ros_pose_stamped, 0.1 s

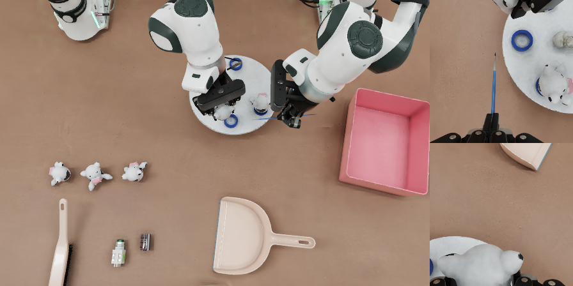R 476 35 203, 27 19 -95, 39 -92 -7, 53. L 507 200 243, -1 -25 -97, -100 7 -1, 3. Camera 871 32 1047, -34 -2 -94, 0 100 -2
right_pose: {position: {x: 0.4758, y: 0.0346, z: 0.2028}, orientation: {x: -0.968, y: -0.190, z: -0.152, w: 0.066}}
right_gripper: {position: 0.0528}
left_pose: {position: {x: 0.5071, y: 0.2003, z: 0.2429}, orientation: {x: 0.675, y: -0.727, z: 0.087, w: 0.088}}
left_gripper: {position: 0.0034}

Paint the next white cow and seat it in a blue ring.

right_pose: {position: {x: 0.4700, y: 0.0427, z: 0.2019}, orientation: {x: -0.980, y: -0.063, z: -0.186, w: 0.030}}
right_gripper: {position: 0.0131}
left_pose: {position: {x: 0.4820, y: 0.2332, z: 0.2492}, orientation: {x: 0.677, y: -0.730, z: 0.066, w: 0.069}}
left_gripper: {position: 0.0000}
